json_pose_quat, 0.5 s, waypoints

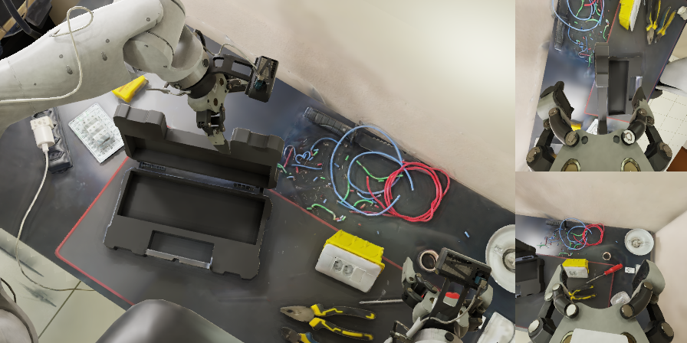R 452 -235 257, 80 13 -58, 17 -99 0, 121. L 489 194 248, 5 -50 -86, -92 -35 15, 109. Camera 201 -38 1208, 23 15 -96, 54 -84 0
{"right": {"position": [0.452, -0.235, 0.257], "rotation": [0.037, -0.887, -0.076, -0.455], "gripper": 0.121}, "left": {"position": [0.489, 0.194, 0.248], "rotation": [0.203, 0.805, -0.533, 0.164], "gripper": 0.109}}

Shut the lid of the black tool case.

{"left": {"position": [0.487, 0.160, 0.190], "rotation": [0.205, 0.803, -0.538, 0.156], "gripper": 0.024}}
